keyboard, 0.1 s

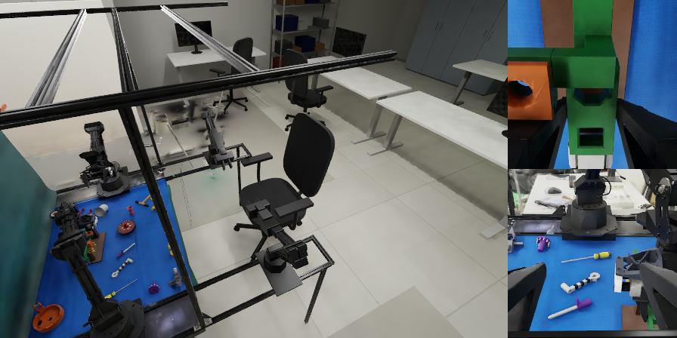R -823 883 956, 41 4 -91, -91 -2 -41, 66. L -866 1073 785, -1 100 2, -95 -1 -32, 32. Camera 1182, 0 63 77, 100 0 0

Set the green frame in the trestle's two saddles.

L> x32
